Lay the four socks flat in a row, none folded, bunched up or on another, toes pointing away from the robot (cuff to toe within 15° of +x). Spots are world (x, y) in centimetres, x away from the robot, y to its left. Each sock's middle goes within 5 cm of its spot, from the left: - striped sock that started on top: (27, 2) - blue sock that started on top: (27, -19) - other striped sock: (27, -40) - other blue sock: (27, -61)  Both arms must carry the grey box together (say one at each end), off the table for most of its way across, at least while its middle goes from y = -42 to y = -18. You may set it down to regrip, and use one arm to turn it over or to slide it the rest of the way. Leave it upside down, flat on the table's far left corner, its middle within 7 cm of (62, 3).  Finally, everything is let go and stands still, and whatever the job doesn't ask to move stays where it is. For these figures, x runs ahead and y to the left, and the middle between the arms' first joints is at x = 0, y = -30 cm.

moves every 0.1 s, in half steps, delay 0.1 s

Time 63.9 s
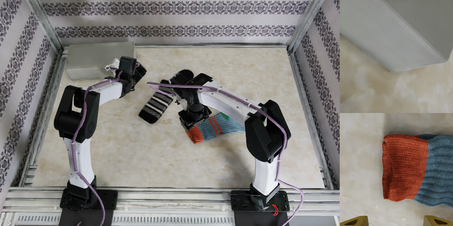C561 R517720357499600497582503558036 L453727426503572569573451548092

L499494475488498492500
L498494477489498495500
L497496483493498496500
L497504487494498499500
L497510492
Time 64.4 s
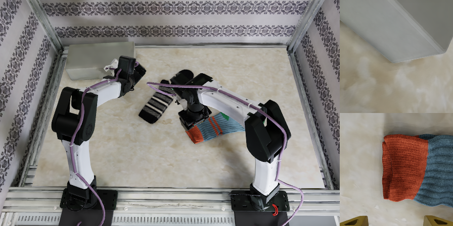C561 R517720357499600497582503558036 L454725423505574567571450550092

L496510494
L496506498
hold
hold
hold
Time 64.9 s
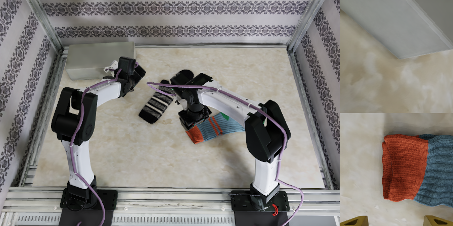C561 R517720357499600497582503558036 L453726422505575565571451551092

R498514499 L505498489493500501460
R498530499 L511496474485498499460
R496560498 L527490433464496500463
R498590495 L546474402448492497483
R496594494 L561458376436490495491
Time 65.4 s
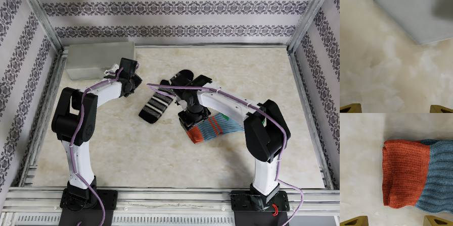C561 R517723358498600497582503558036 L455729416503583556571459558040

R492582498 L559458355424488496500
R487554503 L543476345420486498500
R488538501 L532492342417484501500
R492526498 L522504357425486503500
R499520493 L518510375433488505500
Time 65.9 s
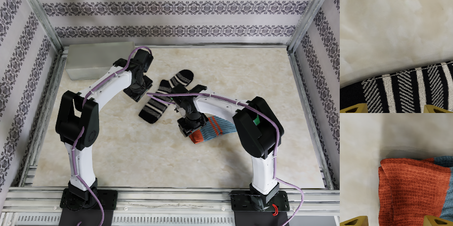C561 R516735358498600497581503558036 L468718396506597524566478572036

R502516492 L510522404445490506500
R504516488 L505524427454492508500
R504514488 L500522451467494508500
R504514487 L500518469477496506500
R504512488 L498518477481498506500
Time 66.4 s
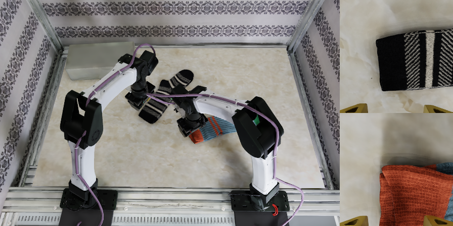C561 R516736358498600498581503558036 L470717383505600502563495578036

R501508494 L500516482486500506500
L501516485486500506500
L500518487488500505500
L500516487488500505500
L499510488492500503500
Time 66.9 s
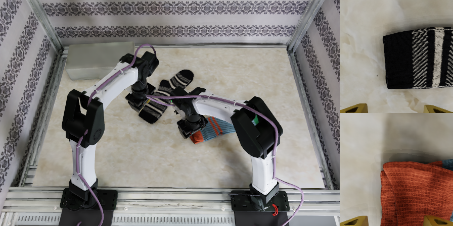C561 R516737357499600497582503558036 L470719382504600498562499578036

L499504493
hold
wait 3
R501508498 L501514503
R500516500 L503530504
R500520500 L504562502
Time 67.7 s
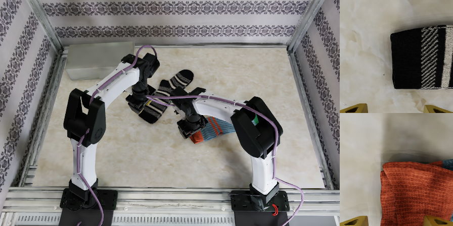C561 R516738357499600497582503558036 L469720380503600495562502578036

R499520502 L505594503
R498512504 L507604504
R498506504 L510594512
R498504504 L512564517509500496500
R499504502 L511544519509500496500
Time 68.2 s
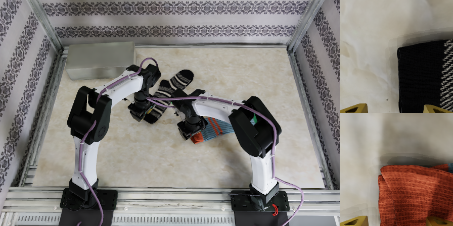C561 R517740357499600496582503558036 L469734378501600491562506578036

R499504502 L508528515509500496500
R499504502 L504524509506500496500
R499504502 L503520504
R500504500 L501518503
L501516503
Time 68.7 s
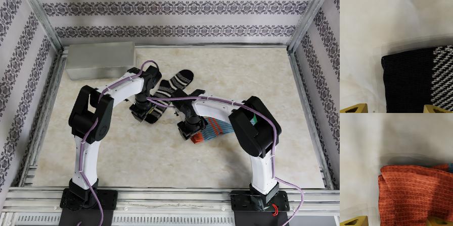C561 R517740357499600496582503558036 L470736380502600494562503578036

L500516500
L500512500
L501508503
L503502504
hold
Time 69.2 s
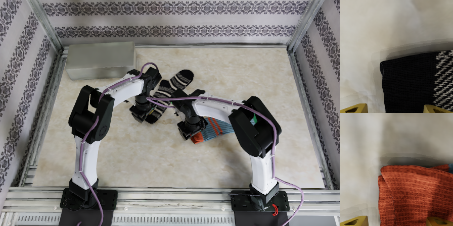C561 R517740357499600497582503558036 L470738380503600495562502578036

hold
hold
hold
R500502500500500500464 L499502497499500502464
R500502500500500500464 L499502497499500502464
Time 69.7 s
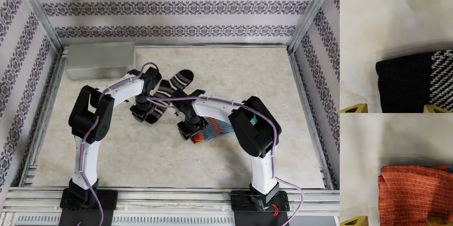C561 R516740357499600497582503558026 L470738381503600496562501578024

R500506500499500502483 L498502499499500502487
R506504501498502499493 L498500499499500502493
R504502500498502499493 L498500499499500502493
R506502501498502499493 L498500499499500502493
R504502500
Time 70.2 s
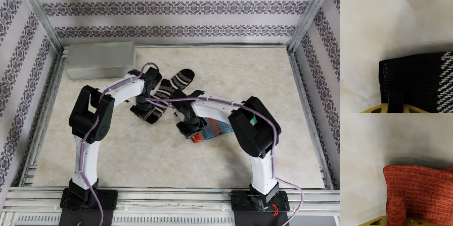C561 R516740356498600497581503558008 L471738380503600496562501578007

R505502498
R506488501 L502480501
R507476504 L505460503
R512440508 L517408515
R517406515 L528362529
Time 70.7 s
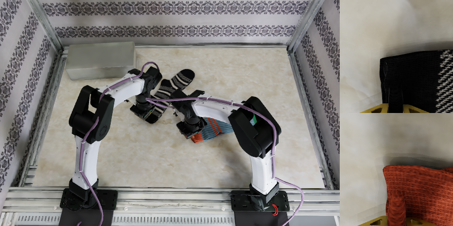C561 R516740357498600497581503558008 L471736381503600495562502578007

R525380517 L532344538504500497493
R528364516 L528352529502500496493
R527376504504494502493 L509400504496500500494
R523388498503494504493 L500438491492500503494
R516410495504492504493 L490474479488500505500
